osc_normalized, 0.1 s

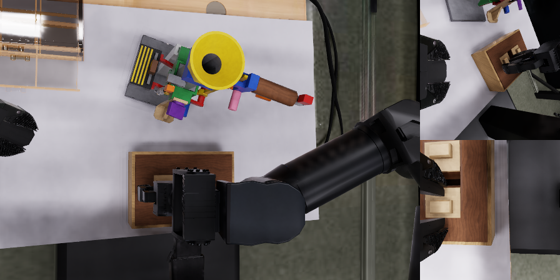R 221 55 112, -1 0 -100, 1 100 0, 32. L 324 295 203, -31 -66 -68, -86 50 -10, 0. Camera 292 202 876, 4 -30 -95, -1 -95 30

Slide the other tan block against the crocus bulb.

[0.000, 0.000, 0.000, 0.000, 0.000, 0.000, 0.71, 0.000, 0.000, 0.000, 0.000, 0.000, 0.000, 1.00]
